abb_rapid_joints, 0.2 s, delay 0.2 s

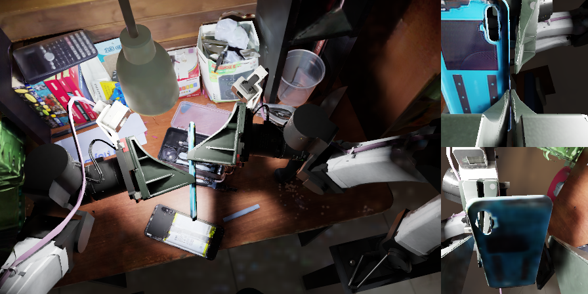R joints 42 94 31 70 -31 73, 226 46 198, 29 95 10, 36 -2 -93, 86. L joints -20 62 24 36 63 -65, 179 69 221, 13 -99 -2, -37 -7 93, 2. Camera -23 57 762, 40 -9 -91, -22 -98 0
T_ROB_R: MoveAbsJ [41.6,94.1,30.9,69.6,-31.1,73.0], vmax, fine, tool0;
T_ROB_R: g_MoveTo 86.0;
T_ROB_L: MoveAbsJ [-19.8,62.5,23.9,35.6,62.6,-65.2], vmax, fine, tool0;
T_ROB_L: g_MoveTo 1.6;

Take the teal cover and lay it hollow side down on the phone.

T_ROB_R: MoveAbsJ [41.6,94.1,30.9,69.5,-30.9,72.9], vmax, fine, tool0;
T_ROB_R: g_MoveTo 64.0;
T_ROB_L: g_MoveTo 0.0;
